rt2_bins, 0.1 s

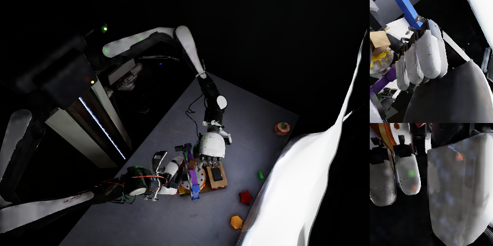R 399 40 174, 5 98 -18, -20 19 96, 30, tips 11 98 78, 9 42 83, 20 75 15, 38 74 5, 55 71 -2. L 447 81 174, -37 -59 -72, 63 -73 27, 15, tips 23 -91 74, 22 -48 74, 18 -72 14, 37 -71 2, 52 -70 -7. Camera 555 -161 951, -28 41 -87, 83 56 0

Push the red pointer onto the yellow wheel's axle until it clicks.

0 128 125 129 129 127 128 159 128 128 128 128 128 128 128 128 128 128 128 128 128 128 128 128 128 128 128 128 128 255 128 128 128 128 128 128 128 128 128 128 128 128 128 128 128
